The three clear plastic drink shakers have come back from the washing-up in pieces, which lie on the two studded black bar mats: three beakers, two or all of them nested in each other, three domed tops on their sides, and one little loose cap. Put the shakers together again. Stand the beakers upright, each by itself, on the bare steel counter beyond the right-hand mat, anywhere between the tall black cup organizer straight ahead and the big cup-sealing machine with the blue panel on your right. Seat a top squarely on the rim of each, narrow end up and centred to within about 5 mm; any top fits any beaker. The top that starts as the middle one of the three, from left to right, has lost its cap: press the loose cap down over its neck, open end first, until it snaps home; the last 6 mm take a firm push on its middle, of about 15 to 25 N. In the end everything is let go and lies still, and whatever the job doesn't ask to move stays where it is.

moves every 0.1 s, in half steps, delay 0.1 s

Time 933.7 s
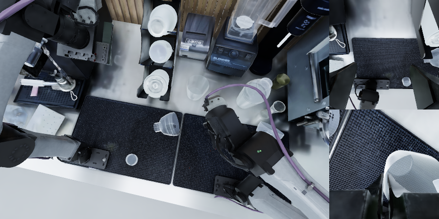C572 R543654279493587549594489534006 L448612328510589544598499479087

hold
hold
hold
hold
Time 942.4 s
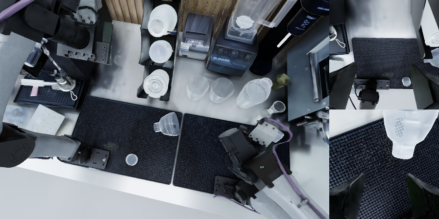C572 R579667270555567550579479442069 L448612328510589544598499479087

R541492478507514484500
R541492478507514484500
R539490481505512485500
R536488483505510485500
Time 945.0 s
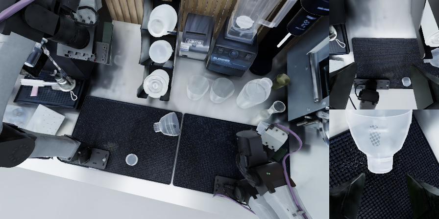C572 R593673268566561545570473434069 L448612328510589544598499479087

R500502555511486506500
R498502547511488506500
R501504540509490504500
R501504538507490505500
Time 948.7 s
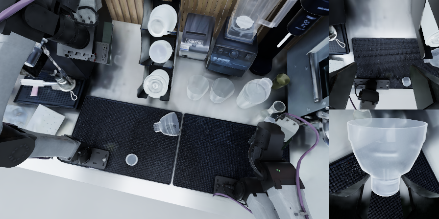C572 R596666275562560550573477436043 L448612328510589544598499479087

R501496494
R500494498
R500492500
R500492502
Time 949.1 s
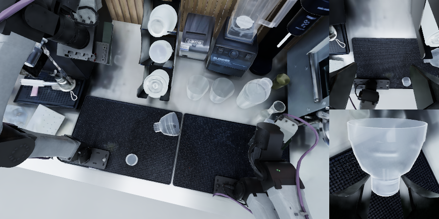C572 R596667274562562548573475437043 L448612328510589544598499479087

R500492502
hold
hold
hold
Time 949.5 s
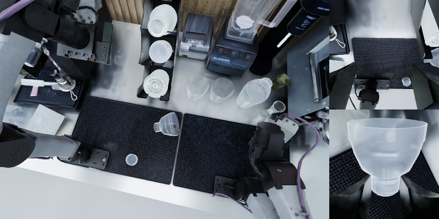C572 R596666274562562548573475437043 L448612328510589544598499479087

hold
R501498494491496496490
R499498486481490493490
R494492487472480489490
R488488490463470486490
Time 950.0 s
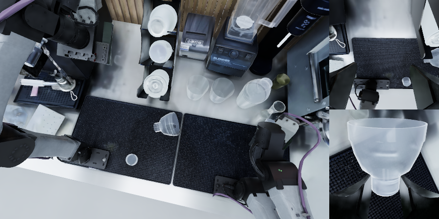C572 R596665273562562548574473439043 L448612328510589544598499479087

R482490493459464485490
R482490493454462484490
R482492493454462482490
R482490493454460482490
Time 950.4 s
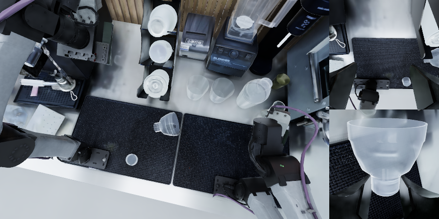C572 R593662274558566547581459458043 L448612328510589544598499479087

R484490493456460480490
R485486495458460479490
R485484497458458479490
R486482499457458477490
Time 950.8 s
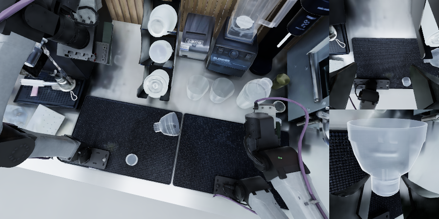C572 R589659275555570546583447483043 L448612328510589544598499479087

R486482501457458477490
R486482501457456477490
R486480503459456475490
R484480503459456475490
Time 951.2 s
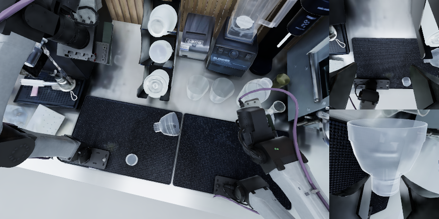C572 R586654278552573544577437514043 L448612328510589544598499479087

R481478506459456475490
R483478507459456475490
R483478507460456473490
R481478508460456473490
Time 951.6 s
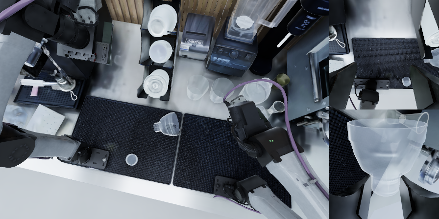C572 R582650281549575545567435536043 L448612328510589544598499479087

R479478510460454471490
R480476512460454471490
R480476512462454468490
R478478512462454468490
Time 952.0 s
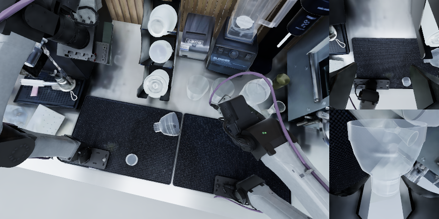C572 R577645285547576545549435558043 L448612328510589544598499479087

R476478514461454466490
R477478516461456466490
R475478519463456466490
R473478519463454464490
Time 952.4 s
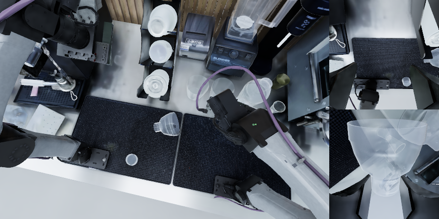C572 R571641290545577545527440575043 L448612328510589544598499479087

R471480520463454462490
R471482520463454462490
R469484520465454462490
R469484522464454460490
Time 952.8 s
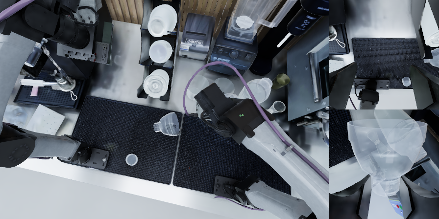C572 R565637295545577545502448586043 L448612328510589544598499479087

R467486522464454460490
R466490525464456458490
R466494526464456458490
R464498527464456456490
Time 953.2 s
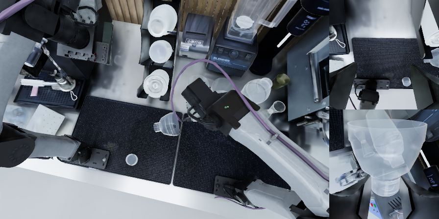C572 R557634301545577546477460589043 L448612328510589544598499479087

R465502529464458458490
R465504529466460457490
R481506518474470466490
R487510517474472468490
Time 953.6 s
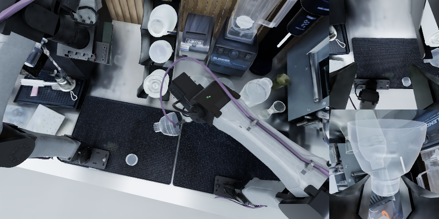C572 R549633307546576546456475586043 L448612328510589544598499479087

R491512518474474468490
R488514523474474468490
R493516516476478470490
R502516512481484473490
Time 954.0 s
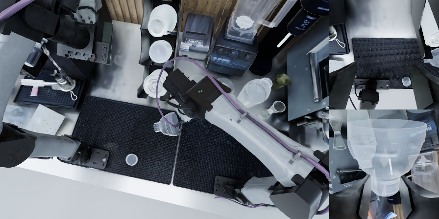C572 R546634312547576545443487581043 L448612328510589544598499479087

R510514510484488477490
R512516512484492481490
R513516514486492480490
R515518516487494482490
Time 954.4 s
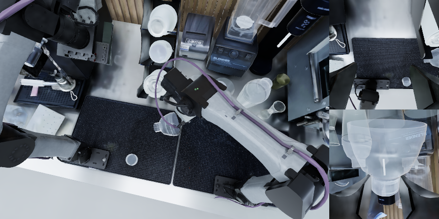C572 R545634314548575545439492578043 L448612328510589544598499479087

R517518515487496482490
R515516514489496486490
R512514508492498487490
R511512504494498489490
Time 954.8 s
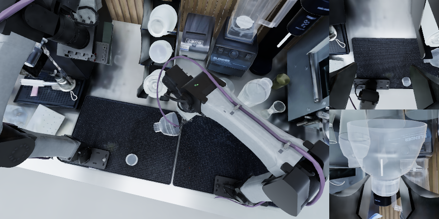C572 R546635316549575544437497577043 L448612328510589544598499479087

R509512503494500489490
R511512502494500489490
R510512500494500489490
R510512500494500491490
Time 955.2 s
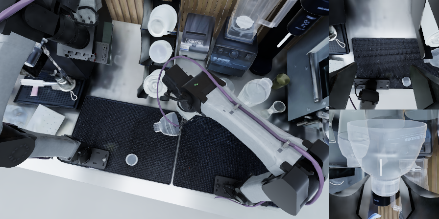C572 R546635316550575544436498577043 L448612328510589544598499479087

R510508498497500492490
R508506497497500494490
R505506495
R505506493
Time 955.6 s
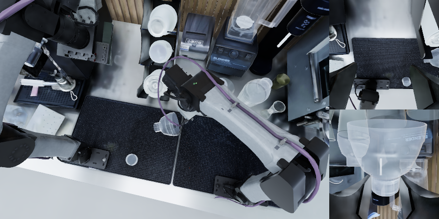C572 R547635317552574543436499577043 L448612328510589544598499479087

R503508493
R503508493
R503506495
R501504496
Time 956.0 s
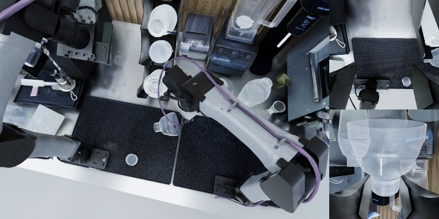C572 R547636316552574543436500577043 L448612328510589544598499479087

hold
hold
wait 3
R505494515505496495490
R510486533509494492490
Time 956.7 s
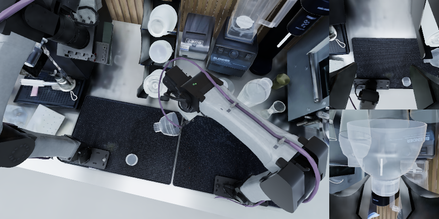C572 R547636316553573542436502577043 L448612328510589544598499479087

R528486544512496490490
R544486553516500489490
R544488553520500486490
R534482553524500487490
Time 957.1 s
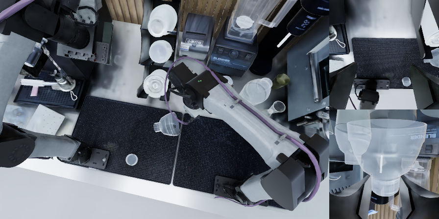C572 R553636320558569543436505577043 L448612328510589544598499479087

R520478551528498487490
R513476550530498488490
R511490541526498489490
R512500534523498490490
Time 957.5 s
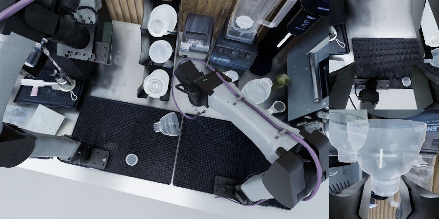C572 R558636325563561548436505577043 L448612328510589544598499479087

R507500527519498494490
R504498524516500499490
R500496522517500503490
R502500520513500504490
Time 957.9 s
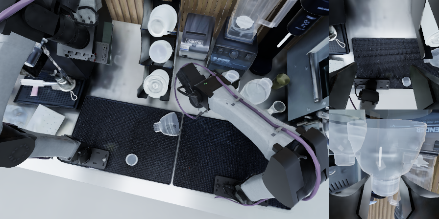C572 R560638327565556551436506577043 L448612328510589544598499479087

R503502516511500502490
R501500514511502502490
R500504512509502503490
R500504512509502503490
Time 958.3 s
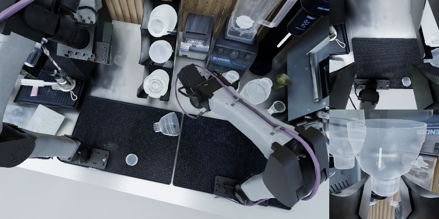C572 R560640327566556551436506577043 L448612328510589544598499479087

R500500512509502503490
R500496512511502502490
R500492512511502504490
R500492512511502504490
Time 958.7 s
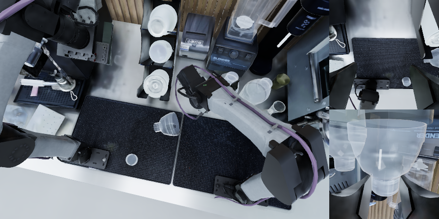C572 R560641327566556550436507576043 L448612328510589544598499479087

R500492512511502504490
R500492510511500502490
R499494508507500503490
R499494504
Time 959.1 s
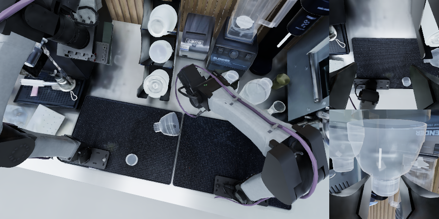C572 R560641328566555552436504577043 L448612328510589544598499479087

R498494502
R498494500
R498494500
R498494500
R498494500
R498496500
R498494500
R498496500
R498496500
R498494500
R496494501
R496498501
R494500501
R494500501
R496500501
hold
hold
R496500501
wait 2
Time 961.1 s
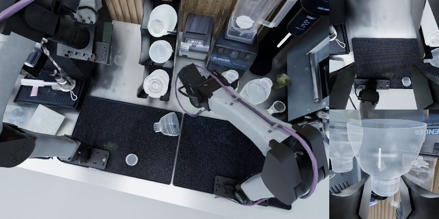C572 R560641329566554552436502577043 L448612328510589544598499479087

hold
R500504498
R500504498
R500504498
R500504498
R500504498
R500506498 L518500511507510493500
R498506498 L538500521516522487500
R498508498 L547518510519536482500
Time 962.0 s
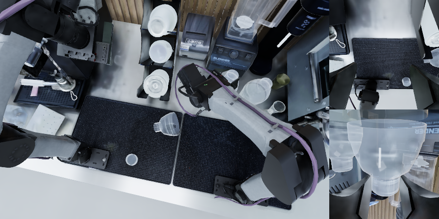C572 R560641329566554552437502577043 L448612328511589544598499479087

R497512496 L549528491523546480500
R498512498 L543532468526552477492
R498512498 L537530459530556474492
R498510498 L532512476527542479495
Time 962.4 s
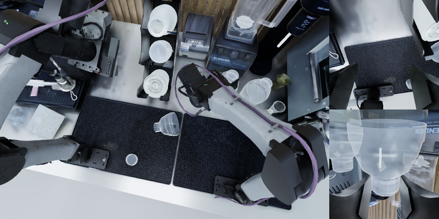C572 R560641329566554552437501578043 L452621324525586545592494461082

R498512498498500498526 L530516476525540479500
R498510498498500498526 L532526474523540480500
R498510498498498498523 L526536467519538482500
R498508498 L528534464521540482493
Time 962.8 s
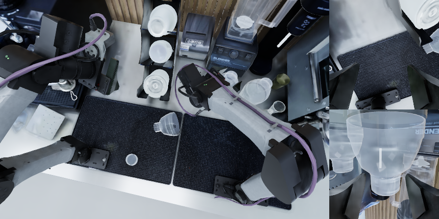C572 R560641329566554552437501578067 L453628316539581544583490445080

R498506498 L532536466523540482493
R498506498 L532538466521540482495
R500506498 L538540463521542482500
R500506498 L543540466523542480500
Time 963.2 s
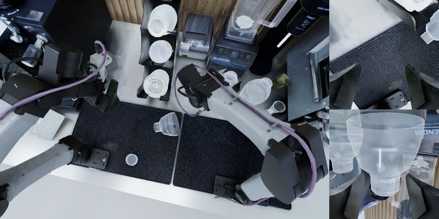C572 R560641328566554552437502578068 L454637309550576541573489432073

L541538468521540480500
L545538469523542480494
L550538471524544477494
L546530475523538480500
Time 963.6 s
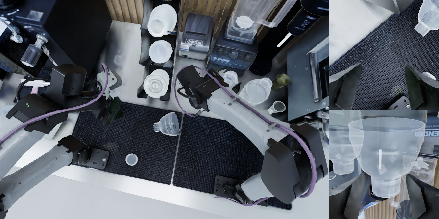C572 R560642328566554552437502577068 L458647302561571536559489420069

R503492483495504497500 L551528477524540477500
R504484465491508494500 L559528477530544472500
R486464456494508499500 L571530475533550470500
R470440457501508506500 L579524477537550467500
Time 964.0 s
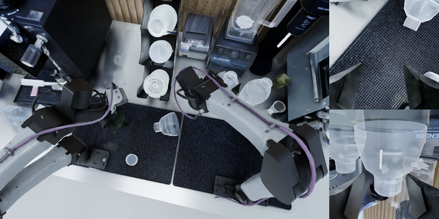C572 R559642326566555551437505577068 L463657296572564528543491410068

R483434462509514519500 L582518479531546470500
R509444462511522528500 L578522480526540473500
R528460464509524527500 L563512487518530478500
R540460460510528535506 L557518490513524483500
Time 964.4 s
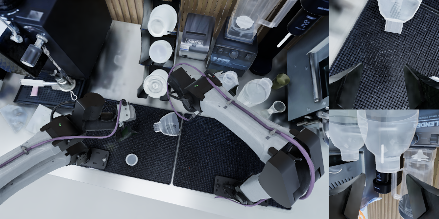C572 R555636322565557550439499579068 L472665290581556516522496403068

R551456458516532542506 L559516491510520486500
R558458453517538550506 L548508495510516488500
R558460451520540551500 L533496502508508488500
R553470448518540552500 L520482511510502486500
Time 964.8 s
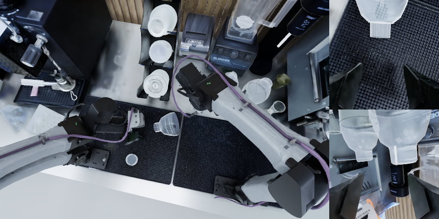C572 R561632318562564546451485586074 L478672287582556507512496401068

R548478449516538552500 L516480511510500486500
R545480447516540552500 L512486508506500491500
R541484446516540552500 L509488504504500491500
R537486445516540552500 L507492503503500493500
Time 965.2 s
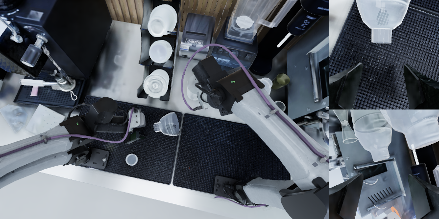C572 R568630312555572542472469591075 L479670288584553508511498401068

R535488445516540552500 L504494501
R530488444516540552505 L502496500
R528490442513540550505
R524492443513540550505
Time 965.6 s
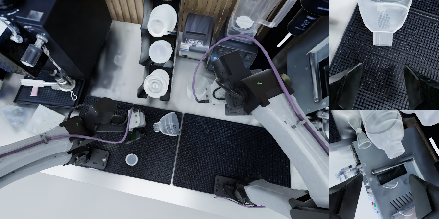C572 R574628307546579539496458591078 L480670288585551509511499401068

R520494443513540550500
R518492444516540552500
R514492445518540552500
R510492443518540552500
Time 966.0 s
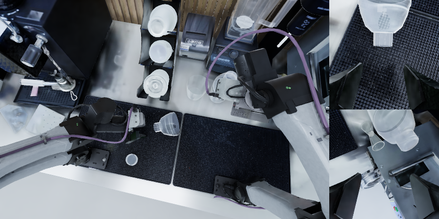C572 R578627301537585538521453586081 L480669288586551510511499401068

R508494444515540550500
R504494446515540550500
R502494447515540550500
R498492445517540550505
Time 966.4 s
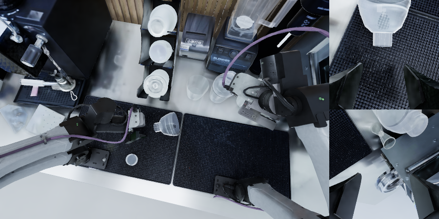C572 R582625295528588538546452575081 L480669288586551509511499401068

R498490445517540550505
R494488446519540549500
R493488448519540549500
R487488450519538549500
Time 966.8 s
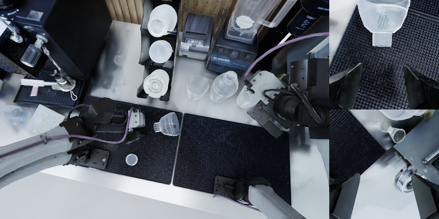C572 R585624288520589541568457560086 L480669288586551509511499401068

R485486450519540549500
R483486450521538547500
R481484451521538547500
R477484451523538547500
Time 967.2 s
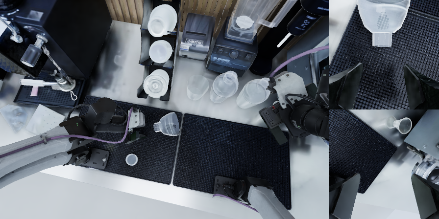C572 R588622281515588545585465540086 L480669288586551509511499401068

R471484452525540546500
R465482455525538546500
R462482460524536544500
R464484472521526537500
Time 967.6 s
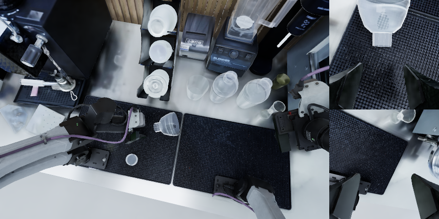C572 R588620274511586551596477518086 L480669288586551509511499401068

R462486479521522535500
R462486482518520533500
R463484484520518531500
R465484486519516527500
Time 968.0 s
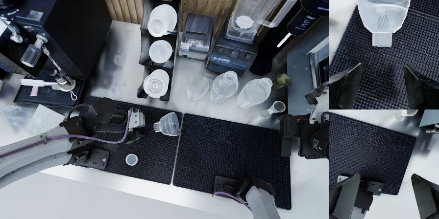C572 R586619270509583555599487504086 L480669288586551509511499401068

R467482486521516525500
R469482485520516521500
R471482487520514519500
R472484491515510518500
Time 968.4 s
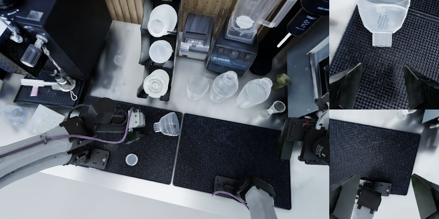C572 R585618267509581558600493494086 L480669288586551509511499401068

R477488496513506516500
R478490500511502514500
R478488502512500512500
R478488504510500510500
